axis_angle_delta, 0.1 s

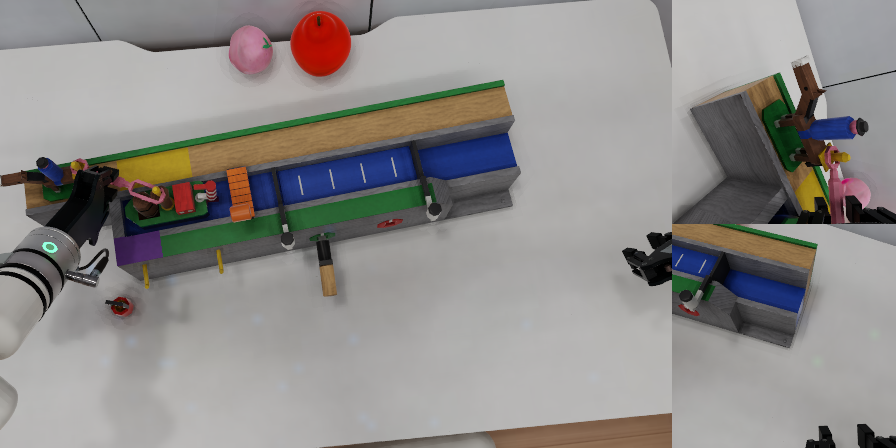R 291 -315 171, 32 14 -94, 41 -91 0, 28. L 441 281 160, 69 -19 -70, 64 -31 71, 21. Camera 165 48 932, 25 -3 -97, -12 -99 0

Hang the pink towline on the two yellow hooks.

right position: 0.0 0.0 0.0; rotation: -0.38 -0.56 0.73 0.1; gripper: 2.8
left position: 0.4 -0.3 -0.3; rotation: -0.23 -0.33 -0.92 0.3; gripper: 1.7
